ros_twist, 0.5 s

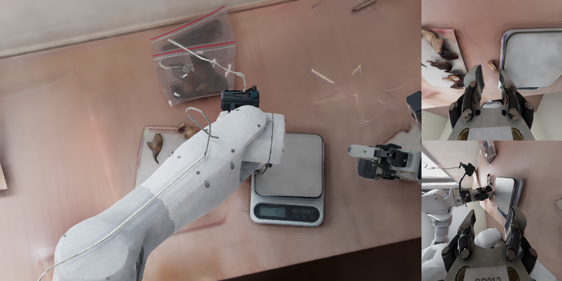R 396 -252 113, 45 82 -36, -8 -37 -93, 68. L 440 -61 33, 7 -1 -100, -26 -97 -1, 34. Camera 137 64 1297, 28 -6 -96, -21 -98 0

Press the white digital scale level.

right_twist: {linear: {x: 0.000, y: 0.000, z: 0.000}, angular: {x: 0.00, y: 0.00, z: 0.00}}
right_gripper: {position: 0.068}
left_twist: {linear: {x: 0.002, y: 0.004, z: 0.003}, angular: {x: 0.00, y: 0.00, z: 0.00}}
left_gripper: {position: 0.034}
